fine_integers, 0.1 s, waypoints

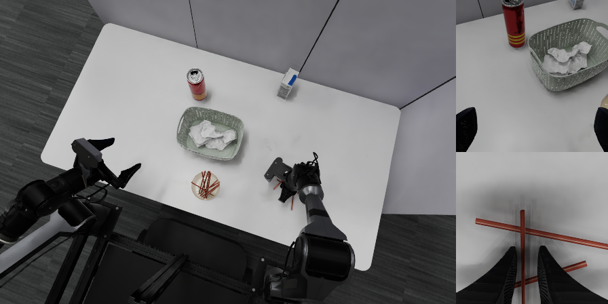R 297 -262 13, -2 0 -100, 97 -26 -2, 16. L 198 222 227, 72 -31 -62, -39 -92 1, 99. Camera 147 -100 945, 20 7 -98, 32 -95 0
29721,-26218,1254,-24860,-19065,253,1598,19805,22205,22680,26229,-5236,12603,9903

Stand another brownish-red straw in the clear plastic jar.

29409,-26158,683,-24884,-18930,279,127,19902,22232,22675,26203,-5253,12607,9955
